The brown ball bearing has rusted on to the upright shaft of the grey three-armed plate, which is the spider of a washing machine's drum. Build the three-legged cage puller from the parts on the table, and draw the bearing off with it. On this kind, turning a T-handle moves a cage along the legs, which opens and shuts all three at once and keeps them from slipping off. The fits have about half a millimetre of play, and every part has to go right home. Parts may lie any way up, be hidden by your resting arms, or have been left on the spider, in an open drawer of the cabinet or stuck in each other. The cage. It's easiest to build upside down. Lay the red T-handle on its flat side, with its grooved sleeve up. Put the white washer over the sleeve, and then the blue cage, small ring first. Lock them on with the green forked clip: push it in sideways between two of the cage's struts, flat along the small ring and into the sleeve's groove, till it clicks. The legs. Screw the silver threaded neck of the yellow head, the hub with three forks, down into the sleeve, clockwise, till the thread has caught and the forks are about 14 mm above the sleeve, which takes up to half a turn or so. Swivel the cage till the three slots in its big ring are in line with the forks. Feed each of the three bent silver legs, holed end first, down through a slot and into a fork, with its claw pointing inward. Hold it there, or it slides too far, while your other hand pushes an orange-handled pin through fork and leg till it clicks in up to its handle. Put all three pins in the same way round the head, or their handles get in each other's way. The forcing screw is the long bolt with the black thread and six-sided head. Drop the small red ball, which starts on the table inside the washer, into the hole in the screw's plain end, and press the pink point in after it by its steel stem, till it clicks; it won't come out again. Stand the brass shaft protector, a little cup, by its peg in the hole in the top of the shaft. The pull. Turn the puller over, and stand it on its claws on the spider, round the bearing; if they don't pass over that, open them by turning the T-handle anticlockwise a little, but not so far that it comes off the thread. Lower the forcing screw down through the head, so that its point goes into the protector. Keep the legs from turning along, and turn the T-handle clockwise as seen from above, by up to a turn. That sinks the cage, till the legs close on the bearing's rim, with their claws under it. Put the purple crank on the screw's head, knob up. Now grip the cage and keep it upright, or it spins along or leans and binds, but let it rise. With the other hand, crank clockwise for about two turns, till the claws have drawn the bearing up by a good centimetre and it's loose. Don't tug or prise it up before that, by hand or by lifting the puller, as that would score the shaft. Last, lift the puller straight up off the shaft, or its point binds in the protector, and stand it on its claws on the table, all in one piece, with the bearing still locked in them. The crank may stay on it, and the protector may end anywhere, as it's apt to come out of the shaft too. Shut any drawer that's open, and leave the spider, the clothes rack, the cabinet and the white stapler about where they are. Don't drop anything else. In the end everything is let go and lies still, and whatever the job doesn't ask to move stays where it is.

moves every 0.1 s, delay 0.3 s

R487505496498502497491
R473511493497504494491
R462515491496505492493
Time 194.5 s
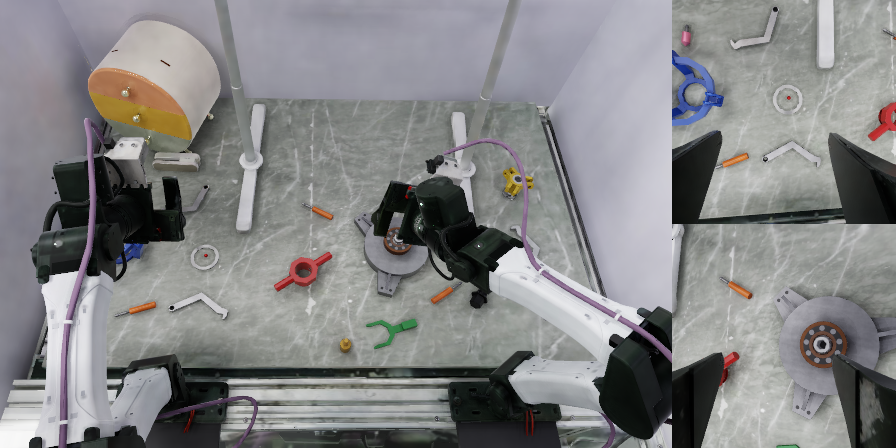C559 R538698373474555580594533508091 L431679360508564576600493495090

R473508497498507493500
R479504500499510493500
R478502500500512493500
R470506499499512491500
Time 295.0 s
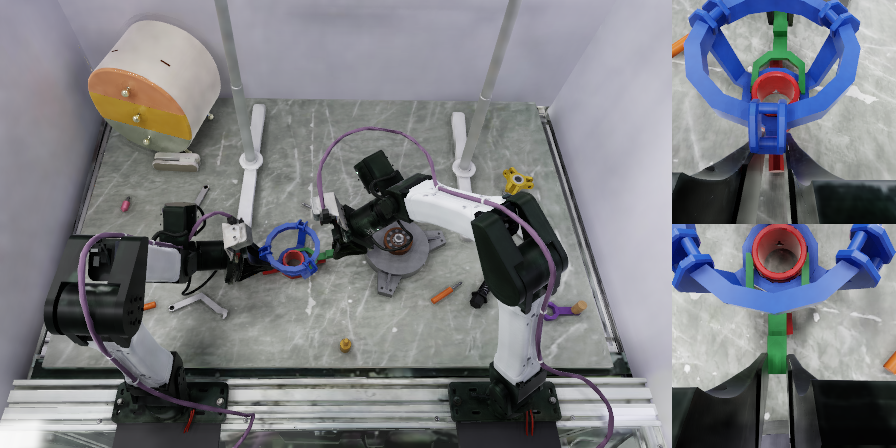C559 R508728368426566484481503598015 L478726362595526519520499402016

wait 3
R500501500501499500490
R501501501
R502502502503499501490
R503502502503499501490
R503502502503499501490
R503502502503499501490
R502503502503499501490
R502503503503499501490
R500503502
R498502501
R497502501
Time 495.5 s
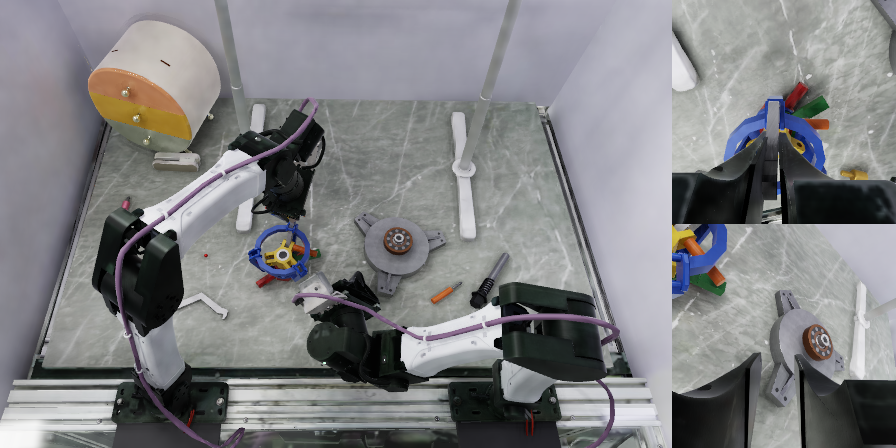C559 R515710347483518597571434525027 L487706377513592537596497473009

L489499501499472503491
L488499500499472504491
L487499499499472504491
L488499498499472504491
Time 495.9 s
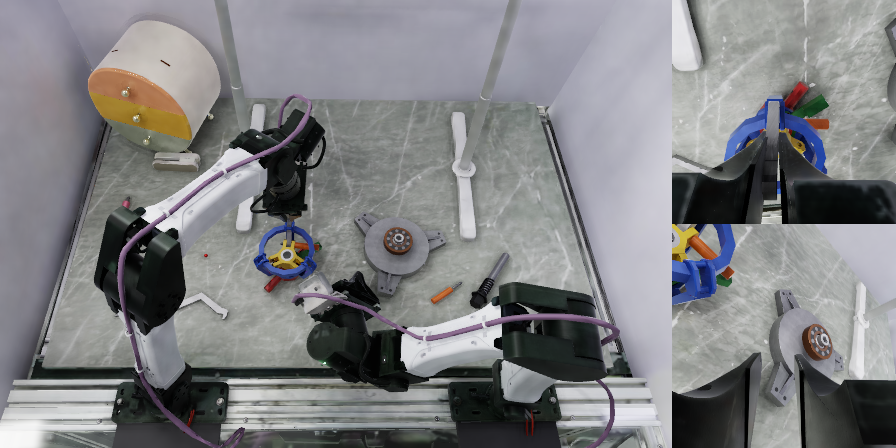C559 R515710347483518597571434525027 L485706378505592538600496496009

L488500497500472504491
L488501496500472505491
L488502495500472505491
L489502494499472505491
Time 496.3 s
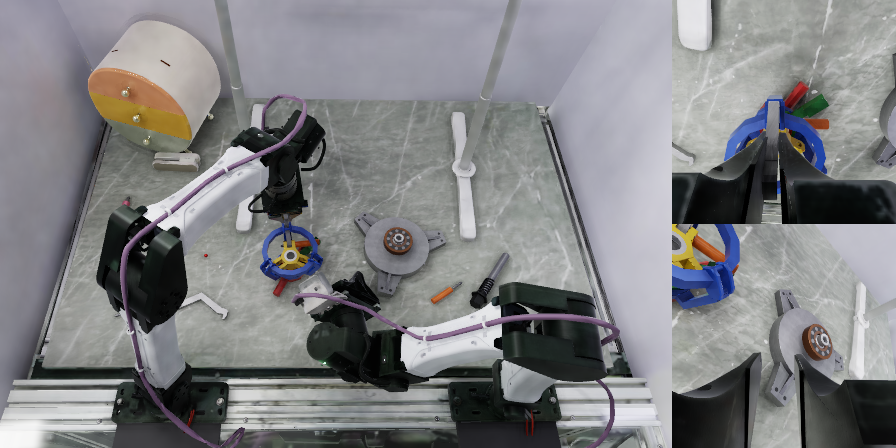C559 R515710347483518597571434525027 L484706377496593537598496519009

L491502495499479505491
L492501497499486505491
L494501498499492505491
L494501498499494506491
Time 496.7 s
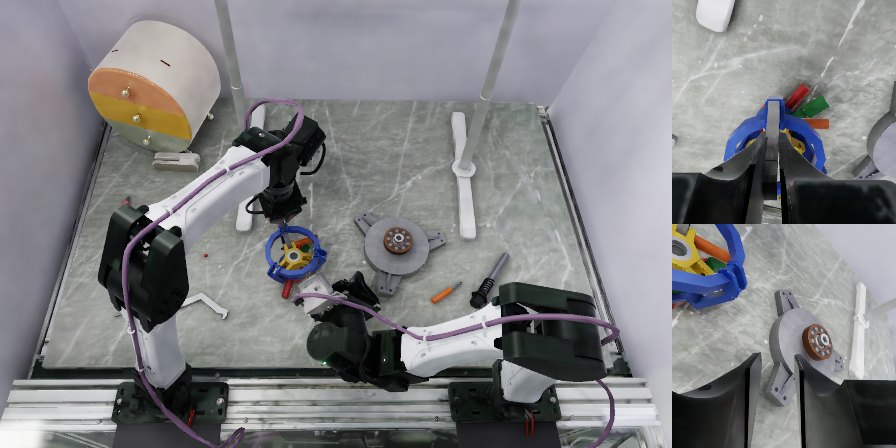C559 R515710347483518597571434525027 L482706376488593535591496542009

L495501499499496506491
L495501499499497506491
L495501499499498505491
L494501499500498504491
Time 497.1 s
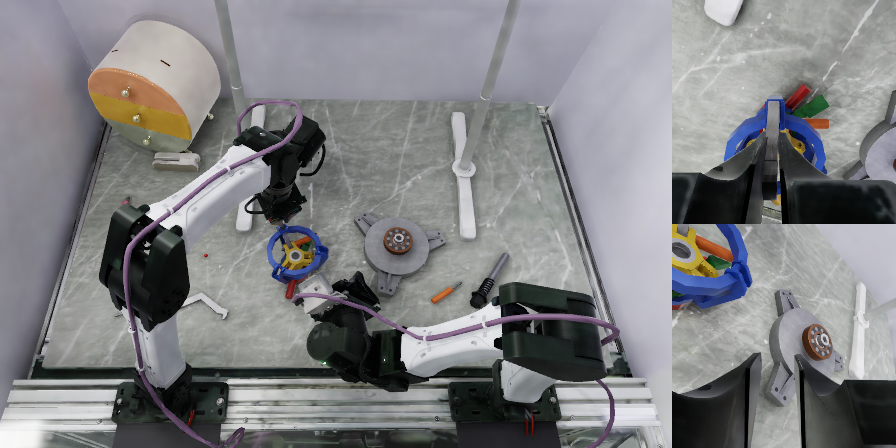C559 R515710347483518597571434525027 L481706376485593534587496549009

L494501499500499503491
L495501499
L496501499
L497501499
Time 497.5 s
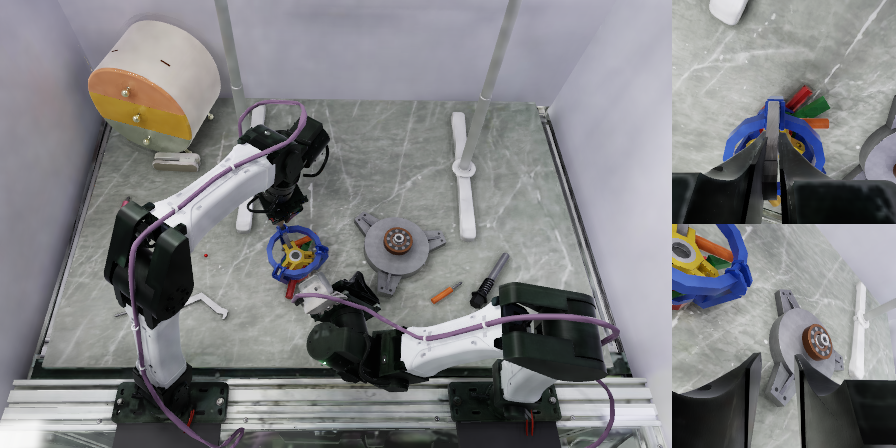C559 R515710347483518597571434525027 L481707376482593533586498551009

L497501499
L498501499
L498501499
L498501499
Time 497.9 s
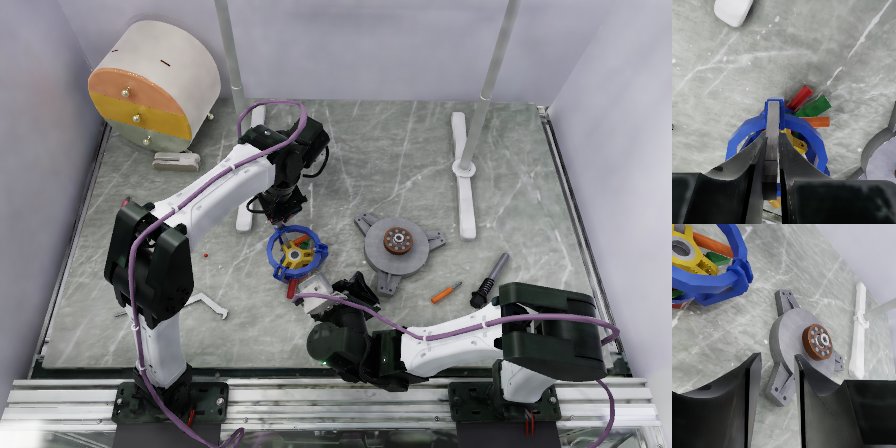C559 R515710347483518597571434525027 L481706376481592534586499551009

L498501499
L499501499
hold
L499501499
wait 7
L499501499499500500516
L499501499499500500516
L500501499499500500515
hold
L503500501
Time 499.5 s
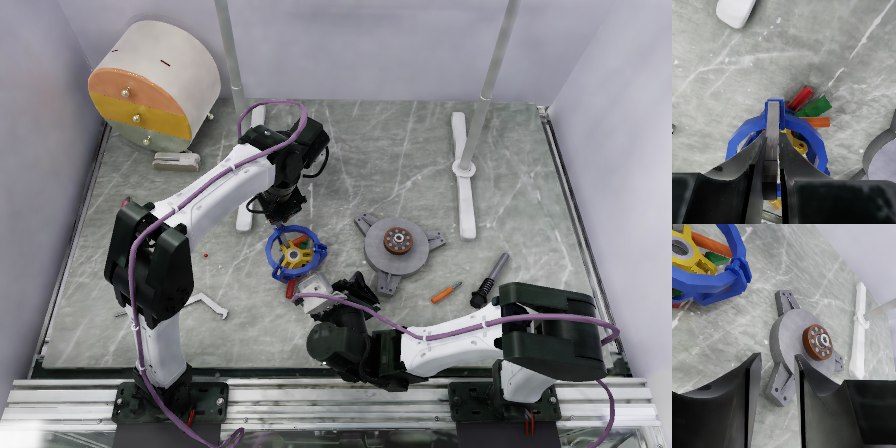C559 R515710347483518597571434525027 L480707375480592533586501550022

L502500502
L503500502
L503500501
L503500501
L500494506
L497489511
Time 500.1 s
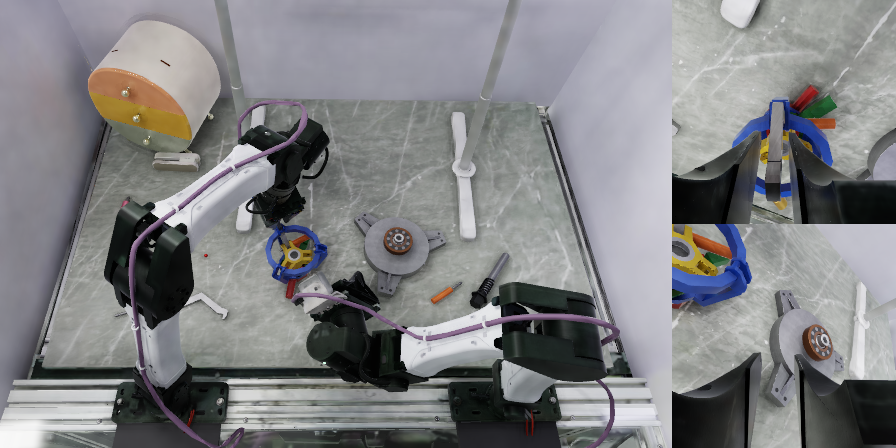C559 R515710347483518597571434525027 L480707375479592533586502550024

L493482518
L489476523
L490481516
L494488506
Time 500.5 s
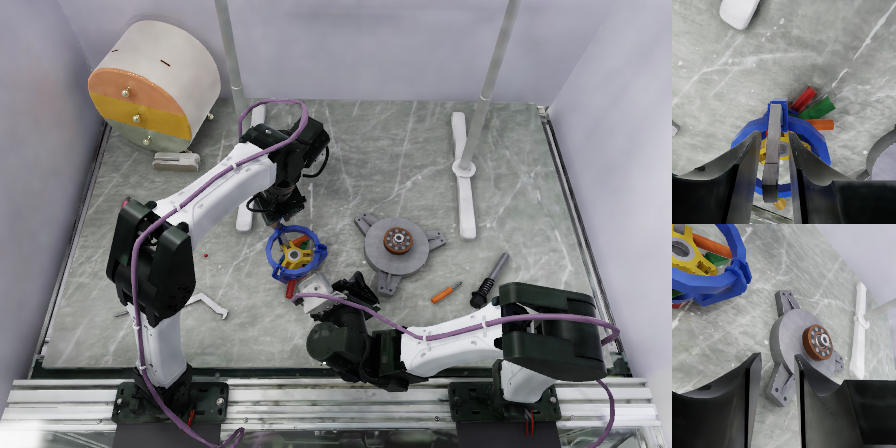C559 R515710347483518597571434525027 L480706377479592533586502551024

L487501505501509501514
L477508513504515501514
L479508514506514500510
L475501523511517498500
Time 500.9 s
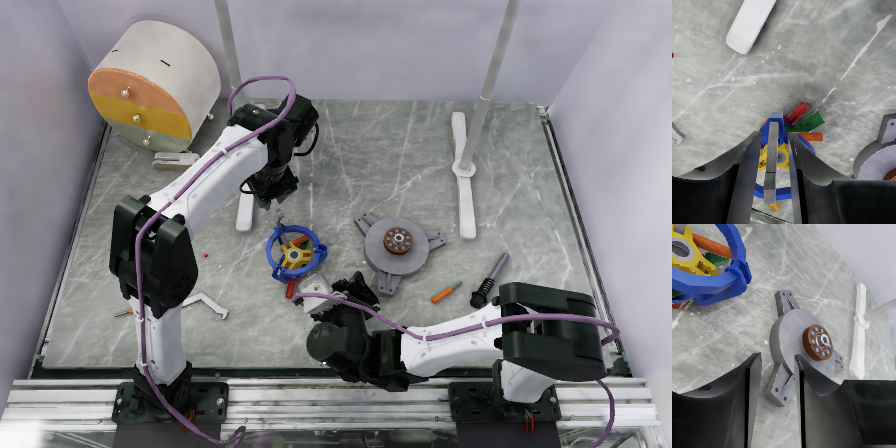C559 R515710347483518597571434525027 L476701382479592534586500552026

L478493531516520496500
L485489527515518495500
L482491531516519496500
L481494534517522496500
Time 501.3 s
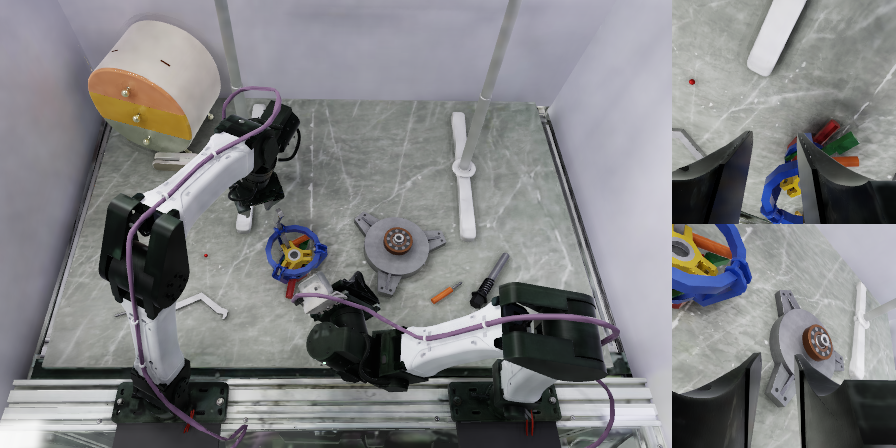C559 R515710347483518597571434525027 L467709384479592534591506541037

L486494528515519497500
L482493531516520497500
L482491536518522497500
L487490530517519496500
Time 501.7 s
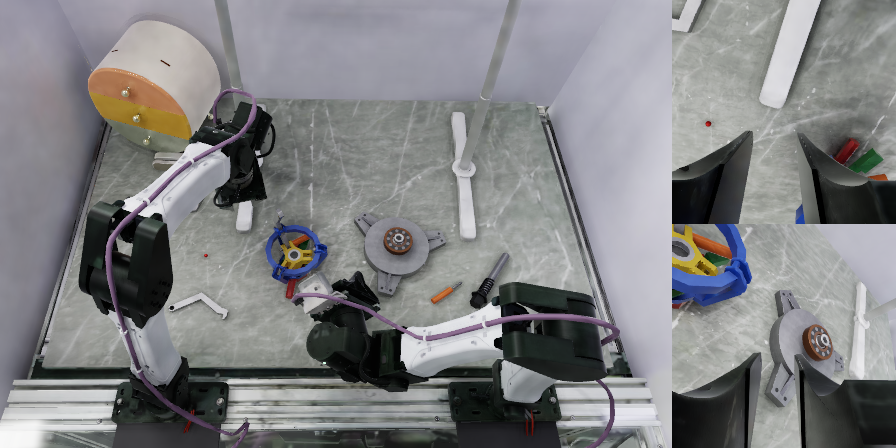C559 R515710347483518597571434525027 L459713389486589543596502527037

L482490533518520497500
L481490536519523497500
L487487532518520497500
L482488534519521498500
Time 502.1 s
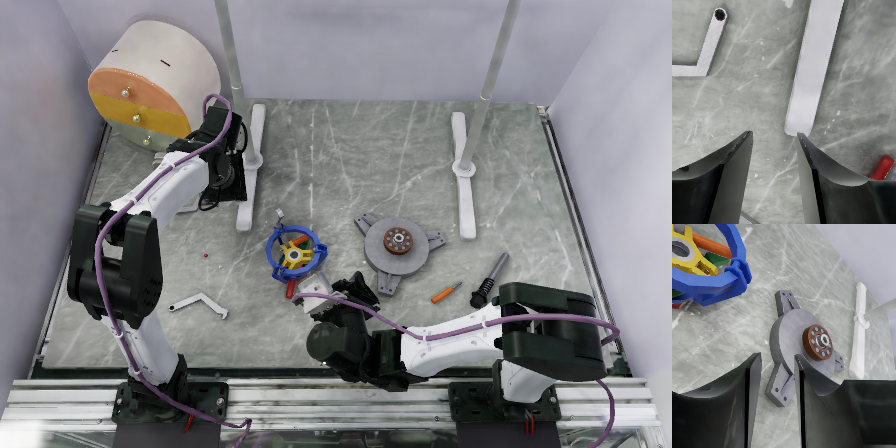C559 R515710347483518597571434525027 L451717394493587549599501513037

L482489535519523499500
L487490531517520498500
L485492530517520499500
L488497529515519499500
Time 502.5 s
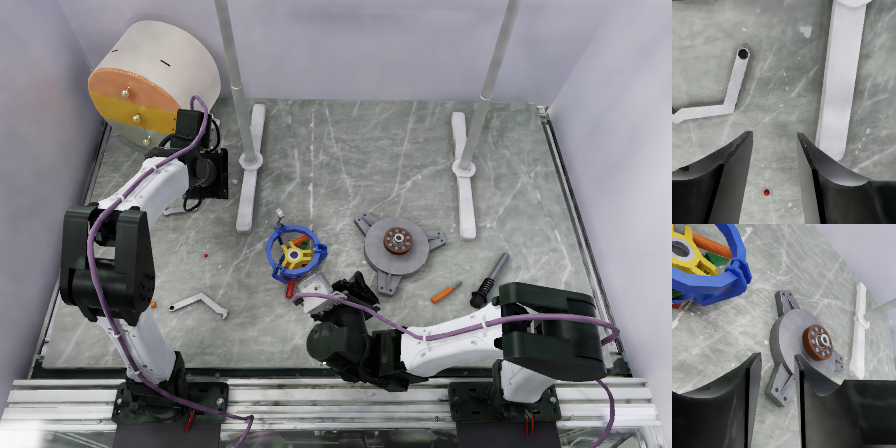C559 R515710347483518597571434525027 L443719400502583556600499498037

L490501527514519499500
L492500524512517499500
L497500520511514499500
L502499517510511498500
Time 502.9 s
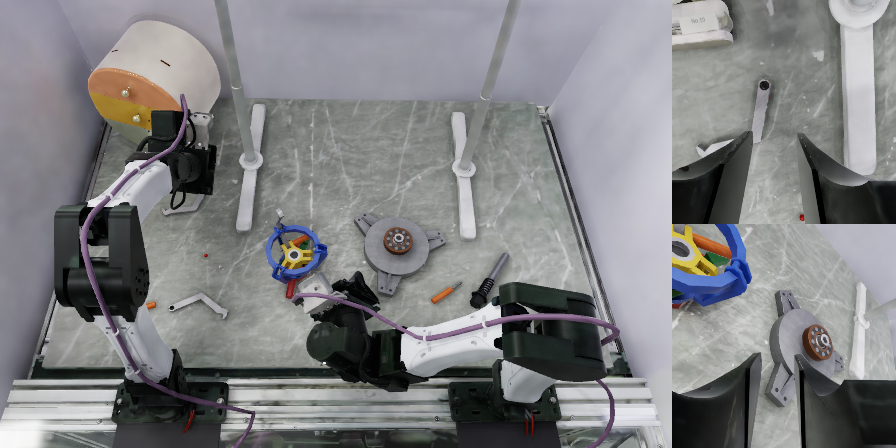C559 R515710347483518597571434525027 L436720406511577563599500484037

L504500515509509498500
L503501512508507498500
L502502511508506498500
L501501511508506498500
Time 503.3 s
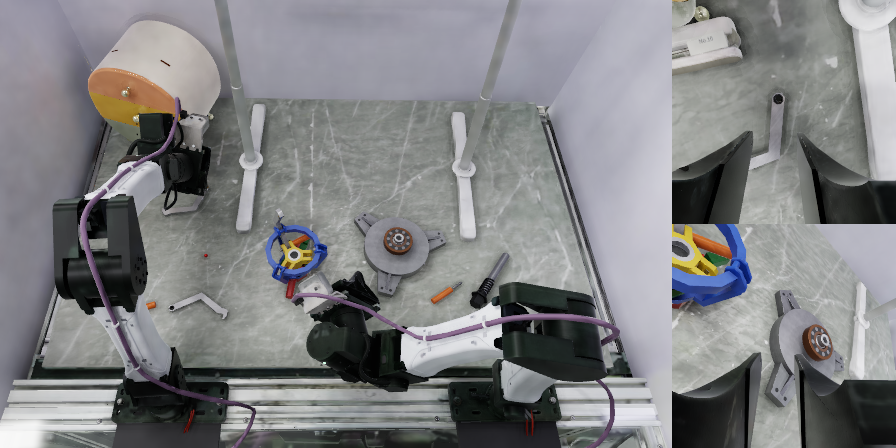C559 R515710347483518597571434525027 L433723409516575564597501475037

L501501512508505498500
L502498512508505498500
L503495511507504498500
L504493510507504498500
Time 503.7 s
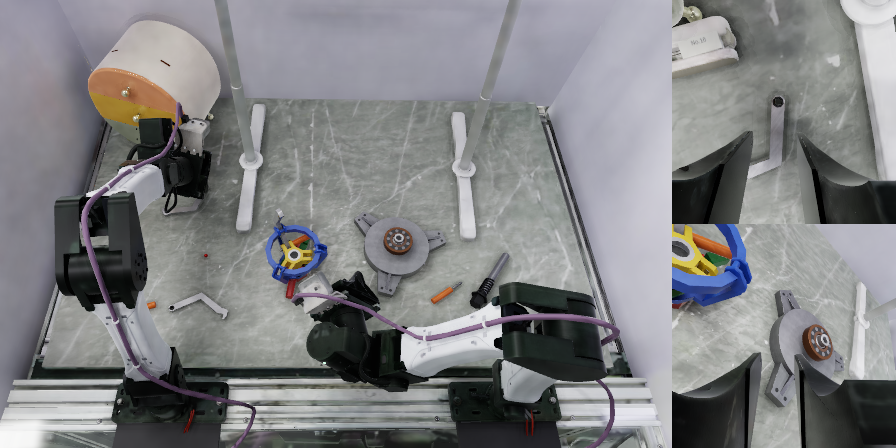C559 R515710347483518597571434525027 L433726409518574565596501472037

L504492510507504498500
L504492510507504498500
L504493510506503498500
L503494508505503498500
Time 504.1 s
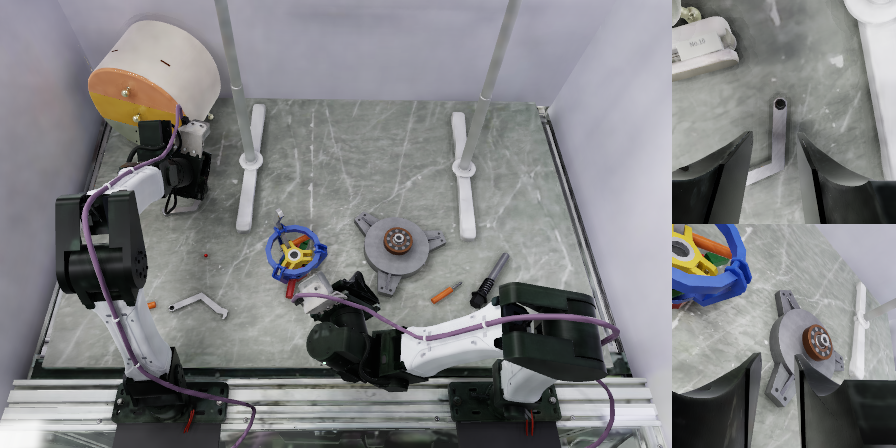C559 R515710347483518597571434525027 L432727410519574565596501471037

L501495506504502499500
L500497503
hold
hold
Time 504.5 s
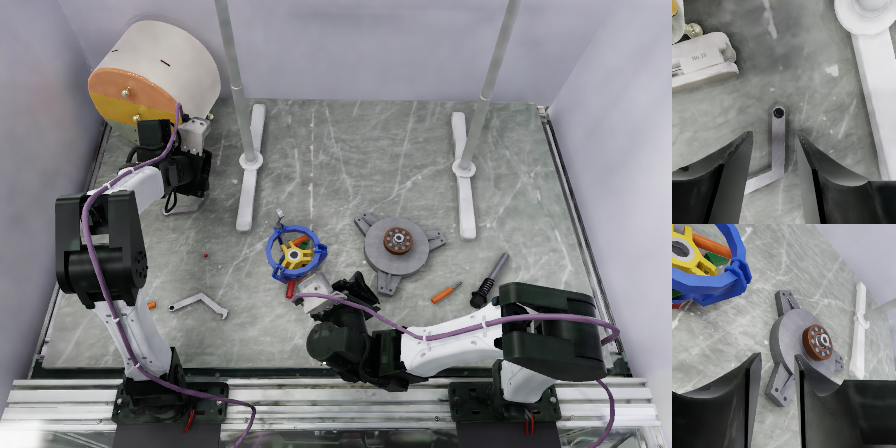C559 R515710347483518597571434525027 L433725411521571567595501469037

hold
hold
L501509498498499499500
L502515497497499498500
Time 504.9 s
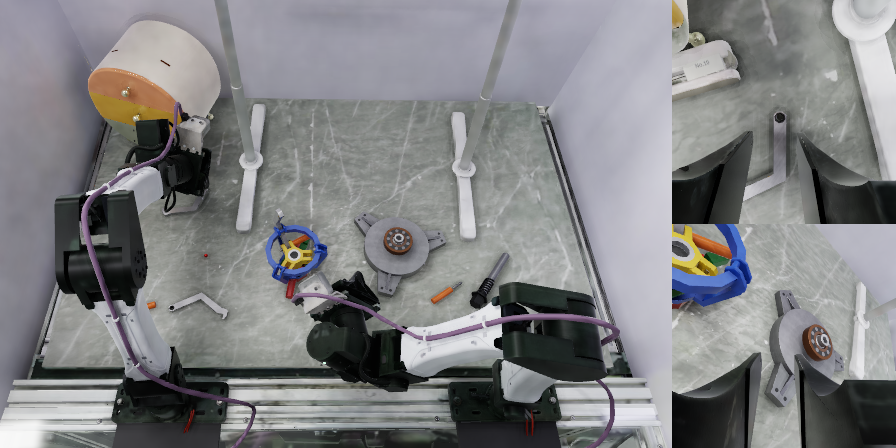C559 R515710347483518597571434525027 L433725412523569569595501468037

L502518496496499498500
L502518497497499498500
L501514499
L501511501
L501510501
L501508501
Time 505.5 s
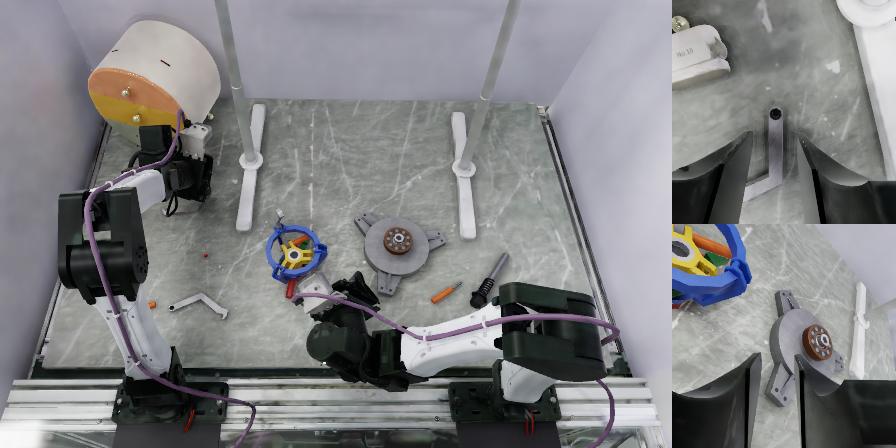C559 R515710347483518597571434525027 L434730411523571566595500468037

L500507501
L500507502
L500507502
L500505501
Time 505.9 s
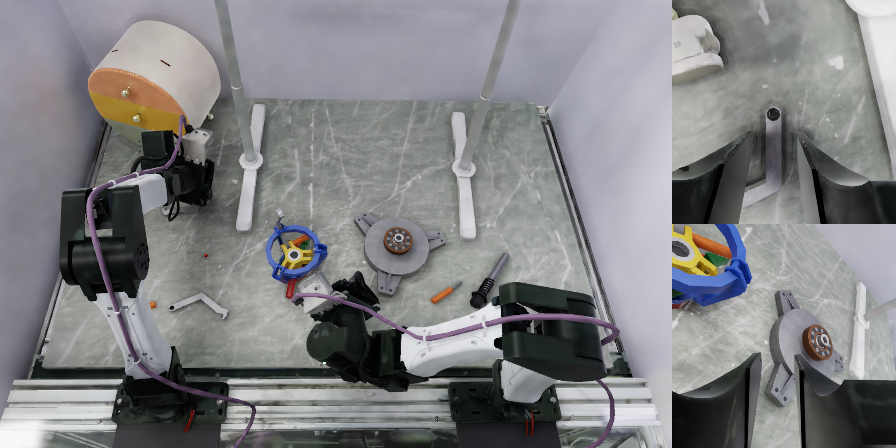C559 R515710347483518597571434525027 L434733410523571566595499467037

L500503501
L500502500499499499484
L500502499499499499484
L500502499499499499489
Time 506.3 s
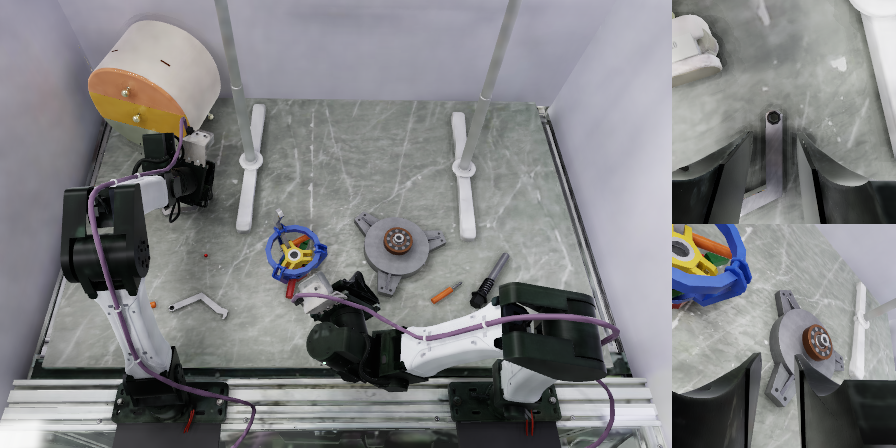C559 R515710347483518597571434525027 L434735411523571567595500467038

L500502499
L500502499
L500502499
L500502499
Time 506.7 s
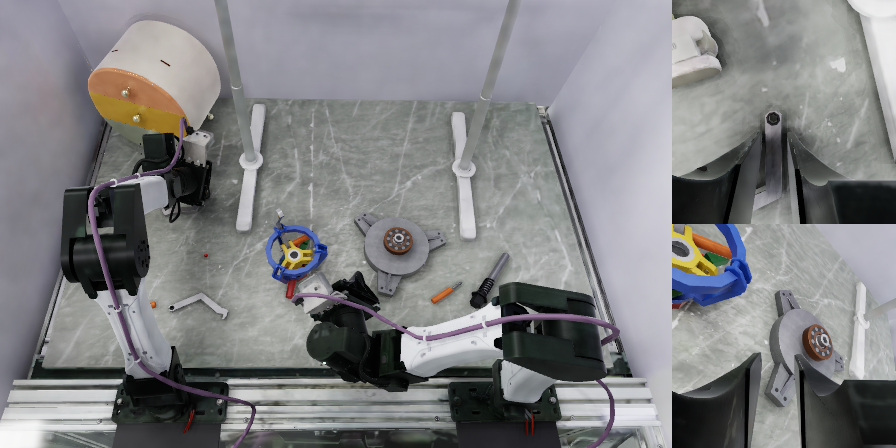C559 R515710347483518597571434525027 L434735411524571567594499467022

hold
L500502499499500500477
L500502499499500500477
L500502499499500500487
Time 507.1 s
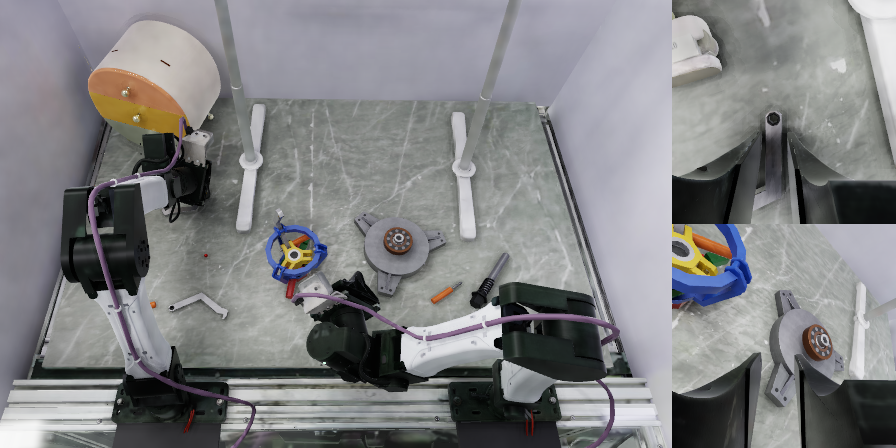C559 R515710347483518597571434525027 L434735411524570567595499468022

L500502499499500500488
L500502499499500500488
L500502499
L500502499
hold
L500502499
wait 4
R499495500500497493517 L500496499
R498489499500495485517 L500490500
R497484499500493479513 L500475500
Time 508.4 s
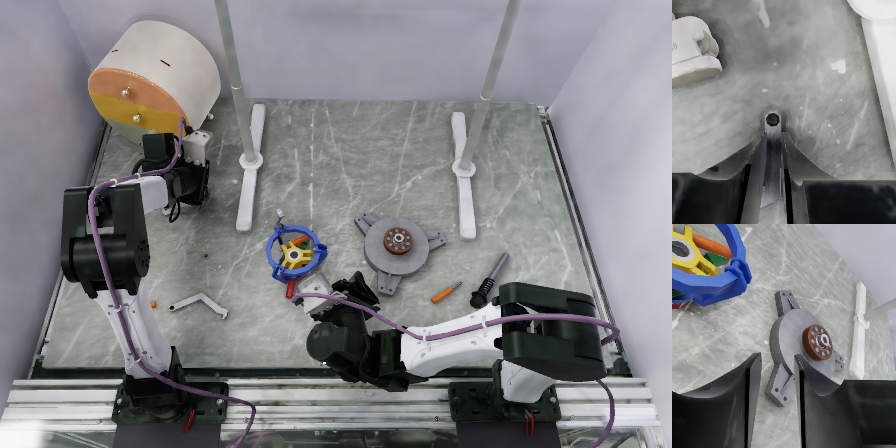C559 R515710347483518597571434525027 L434735411524570567595499468013

R497480498499492475500 L499460500
R499485498498493480500 L499461501
R499486497498492478500 L499462504504500500490
R499488496497491476500 L499465505507500501490
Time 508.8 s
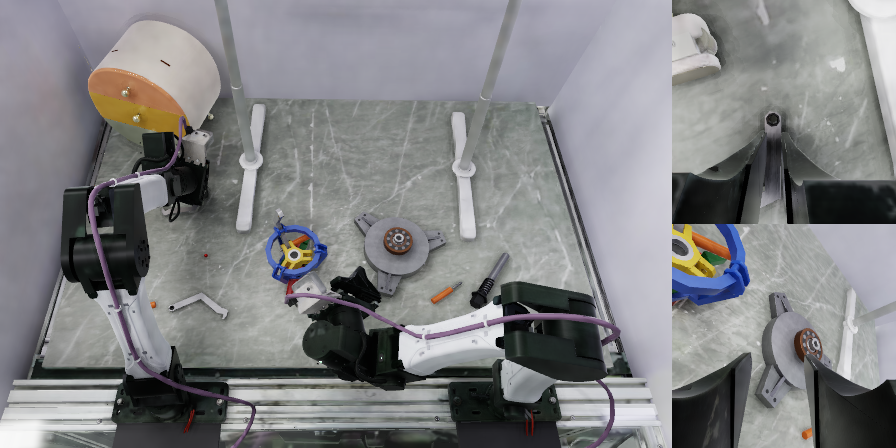C559 R515707347483519597563427525044 L434735411524572565595497468013

R498485495497490473500 L499467507508500501490
R497482495497489472500 L499467509509500501490
R498481494497488471500 L505458506507497500490
R499482494497488470500 L512452502506495500490
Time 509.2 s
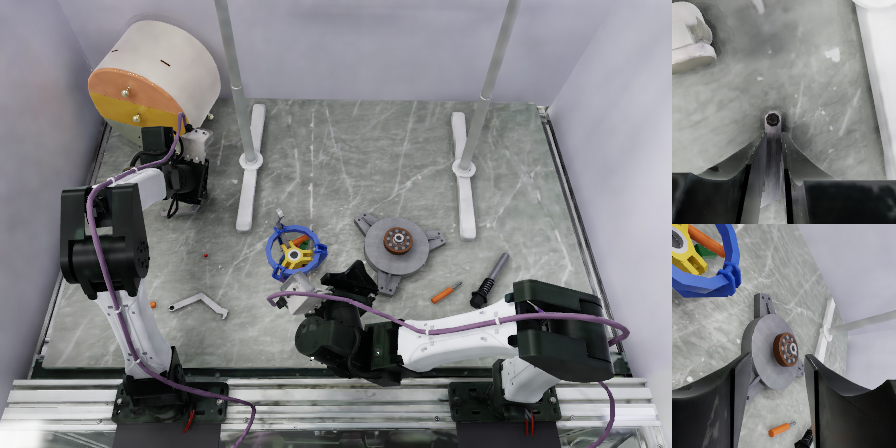C559 R514702347483522596547416527044 L434733409524575561595495468013

R499483494497488470500 L519452498503493500490
R499483494497489470500 L523458495500492500490
R499483494496488470500 L526464492497492499490
R499482493496488470500 L524467490496491499490
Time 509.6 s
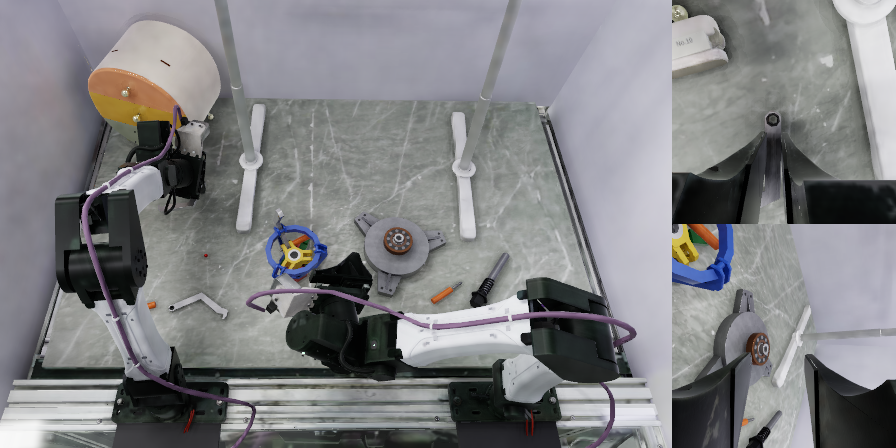C559 R513697348483527595524408530044 L435725409523573564596496471013

R499483492496488469500 L521467488496490499490
R499484492496488469500 L521466488496490499490
R499485492497488468500 L522465487497490499490
R499487492497489468500 L523466487497489499490
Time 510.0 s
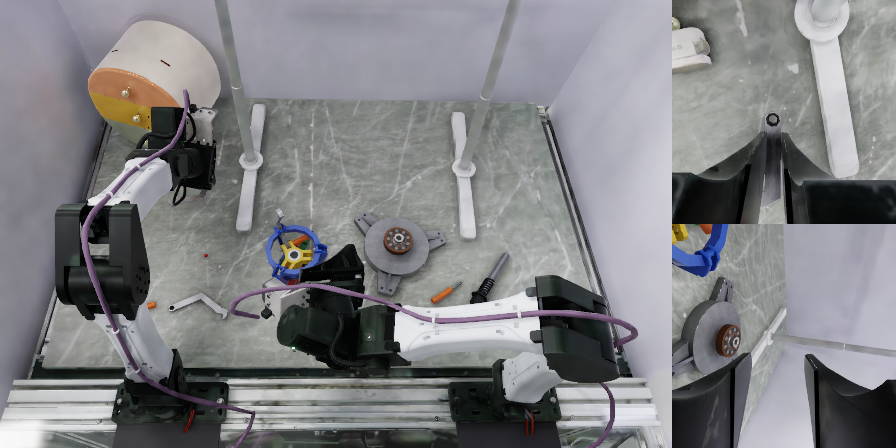C559 R512690348484532593499405532044 L442716407520575564597494477013

R499498502497490472500 L523467486496489499490
R498507511496492478500 L523468486496489499490
R499512510496494484500 L523469486496489499490
R499511507496496490500 L523470484496488499490
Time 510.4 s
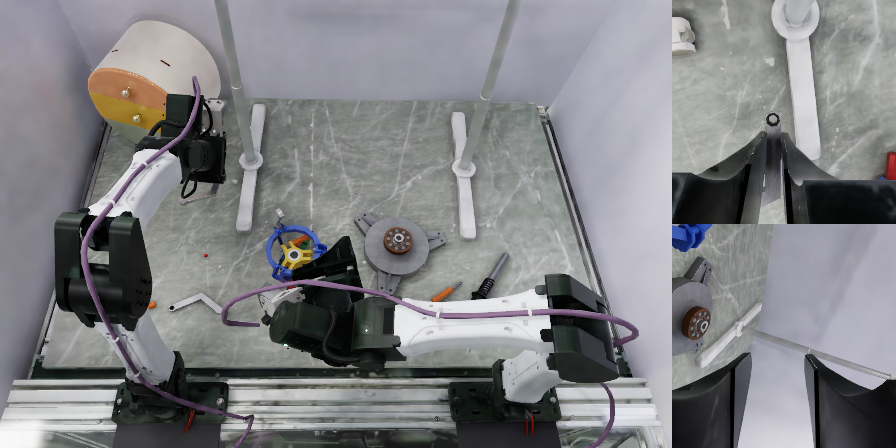C559 R511683347485537592472409532044 L451707403516577561599491486013

R498509502497496494500 L524471483496488499490
R497507499497496497500 L524471482496487499490
R498506499497497498500 L524473482495487500490
R499506498497497498500 L524475482495487500490
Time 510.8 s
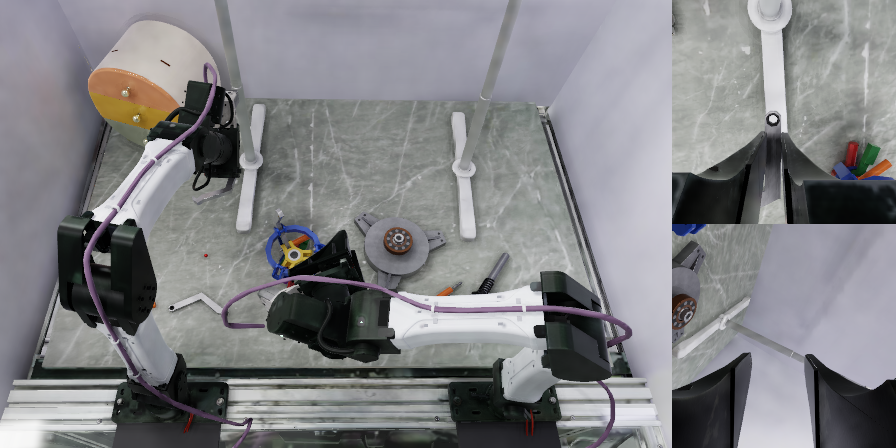C559 R511684350487539591461414532044 L458701400513580559599488493013

R500506499498498498500 L524480482494486500490
R501505499 L525488481492486500490
R502504499 L525496481491485501490
R502502499 L526500481490485501490
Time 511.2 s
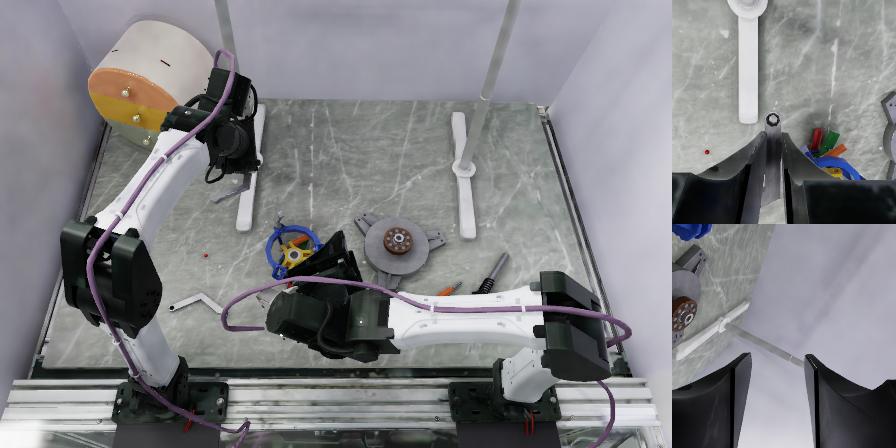C559 R510684350486541590459415532044 L467691396510581557599485503013

L527503480490485501490
L527503481491485501490
L527505481491485501490
L527506481491485502490
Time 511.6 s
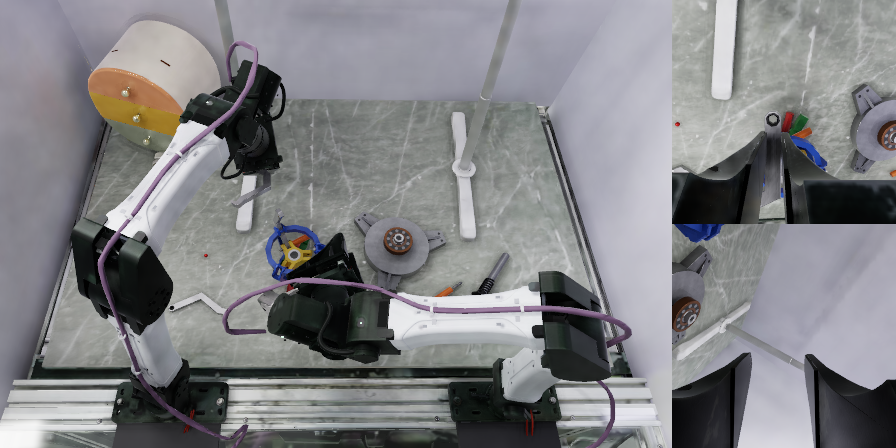C559 R510686350486542590457416533044 L477686391507584553597483514013

L527509481491485502490
L526511481491485502490
L525513481491485502490
L525514481492485502490
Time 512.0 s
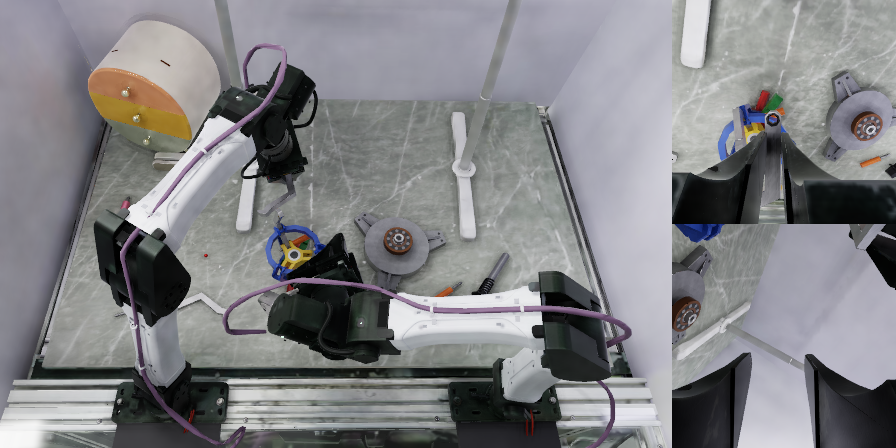C559 R510686350486542590457416533044 L487685386504588547595481526013

L516512486494488503490
L514512487495489504490
L512511489495490504490
L514511490496491504490
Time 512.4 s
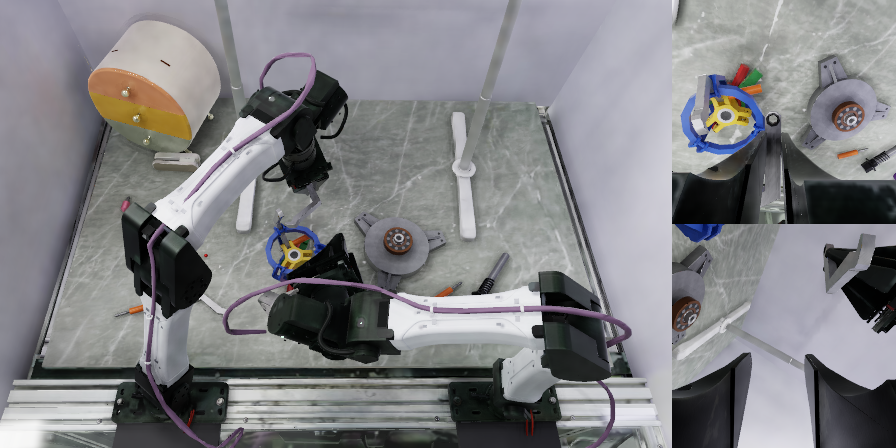C559 R510686350486542590457416533044 L497687381501592540590482539013

L510511491497494504490
L507511491497495504490
L505509493497495504490
L506510494497496504490
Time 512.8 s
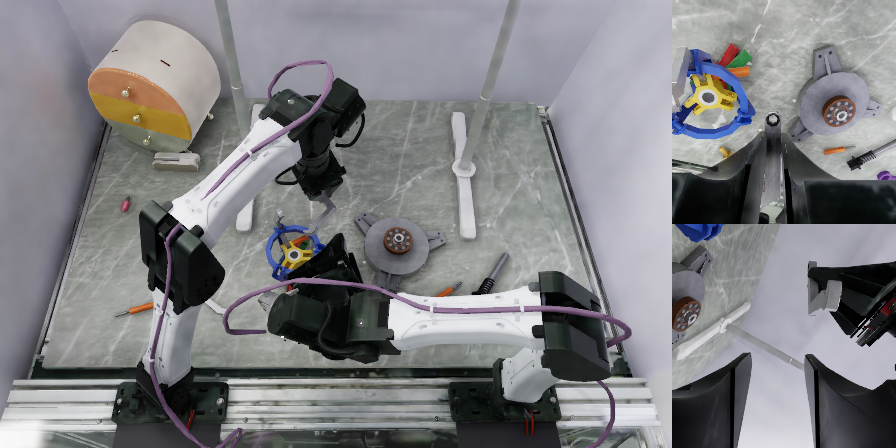C559 R510686350486542590457416533044 L503689377499593536586482547013

L507510494497496505490
L508511492497497505490
L507510492497497504490
L506510492498497504490
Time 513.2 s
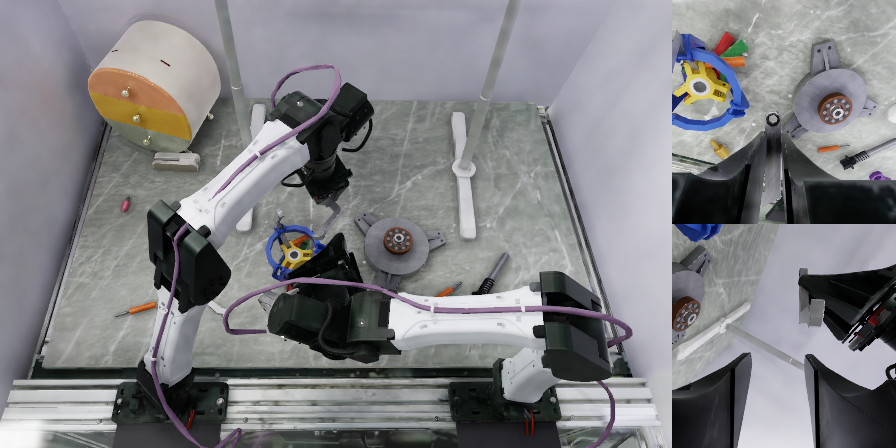C559 R510686349486542590458416533044 L505689376498594534584483551013

L503509494498498504490
L502508496499499505490
L500508497499500505490
L500508497499501505490
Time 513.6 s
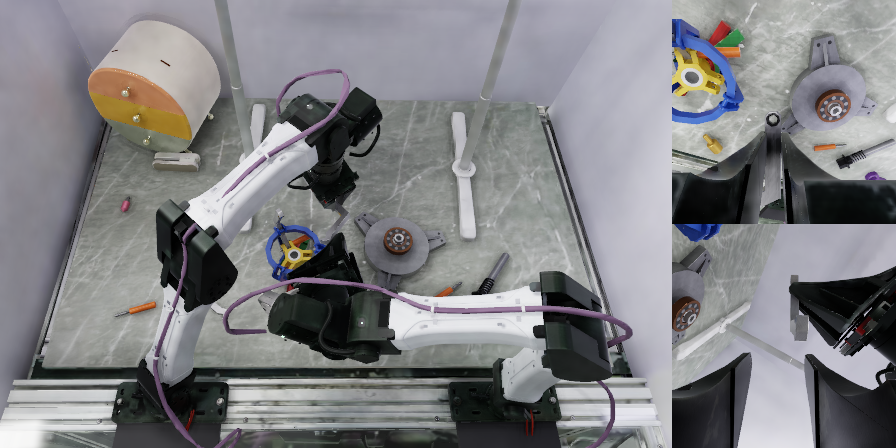C559 R510686349486542590458416533044 L507690375498594533582483554013

L499507497499501505490
L499507497499501505490
L499507497499501505490
L498504499500500504490
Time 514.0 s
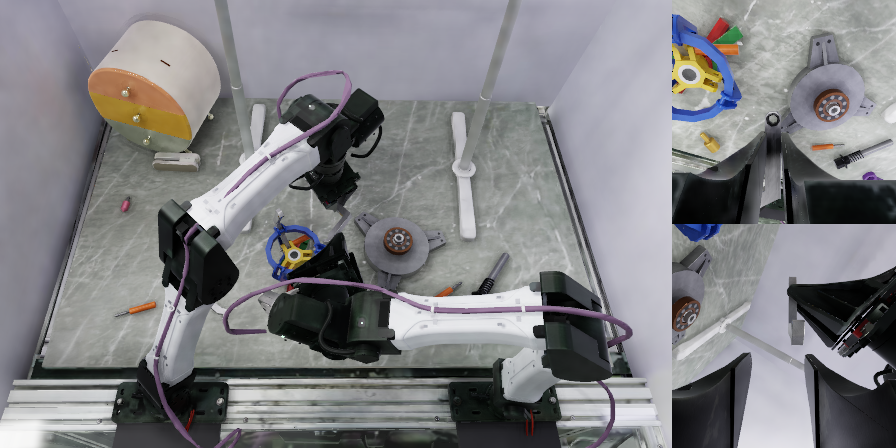C559 R510686349486542590458416533044 L508691375497595532582483555013

L497501500
L498499501
L498498501
hold
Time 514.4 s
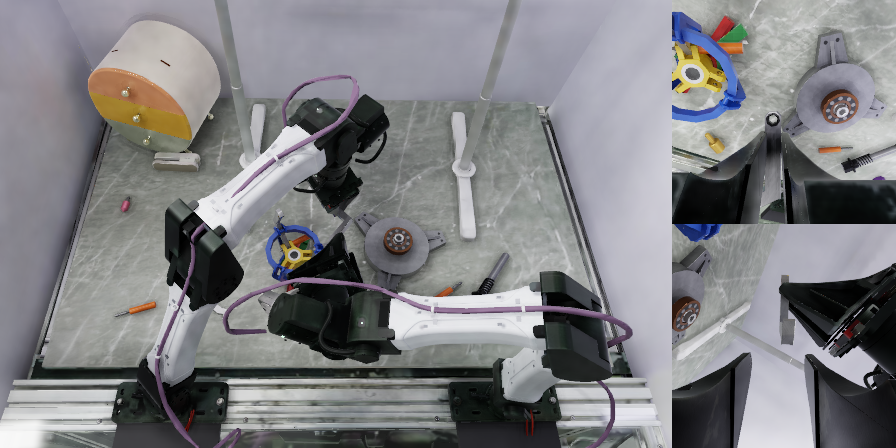C559 R510686349486542590458416533044 L508693374494595531583487554013

hold
hold
R500501507499501502500
R499501513499502504500
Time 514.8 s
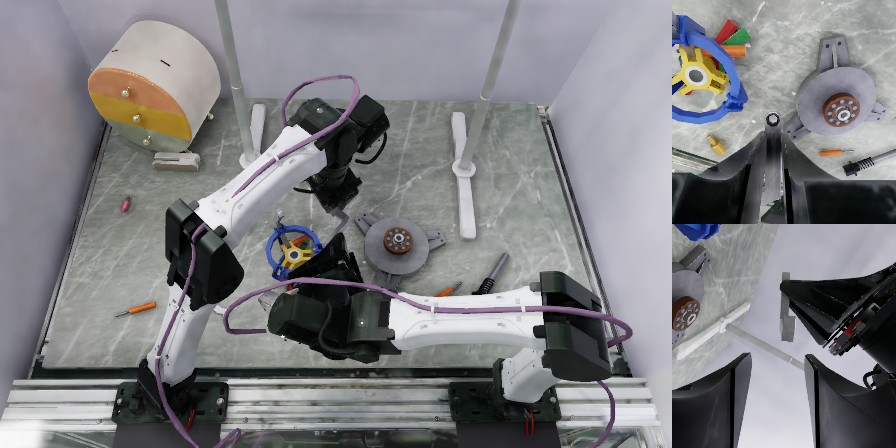C559 R510686350486542590458415532044 L507693374493595532583488555013

R498502518499502506500
R496503522499502507500
R494503516499500506500
R491504513498499505500
R489506511498497503500
R490508512497497502500
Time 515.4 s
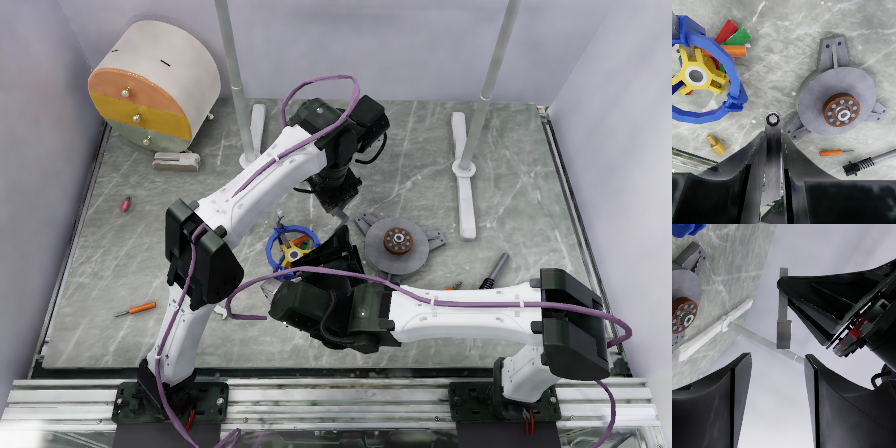C559 R512686354489540591462414534044 L507693374493595532583488555013

R490509511497497501500
R490510511497497501500
R489511510498497500500
R489513511498497500500
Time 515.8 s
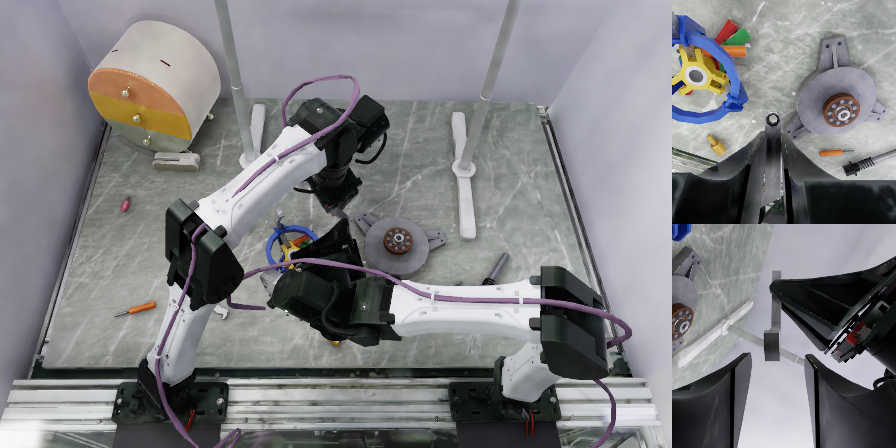C559 R512685357488540591465412533044 L507693374493595532583488555013

R489514511497497500500
R490513508497497500500
R490511506497496500500
R490510504497496500500
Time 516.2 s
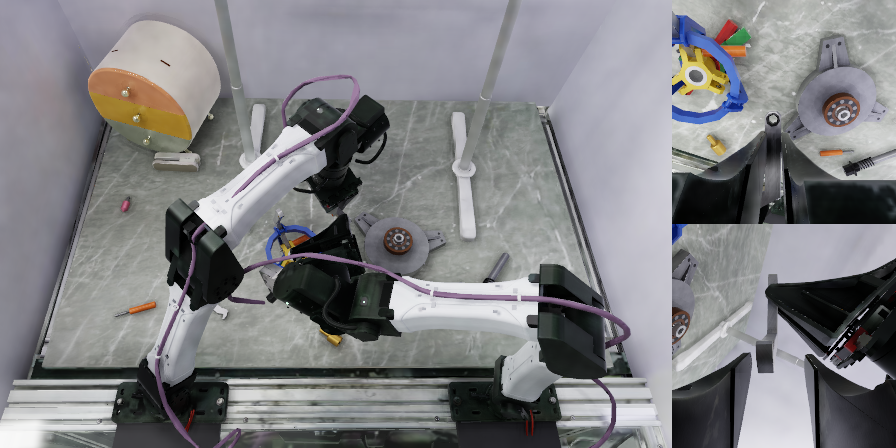C559 R512686359488539591466412533044 L507693374493595532583488555013

R491510504497496499500
R491509504498497500476
R492508504498497500476
R493508503498498500483
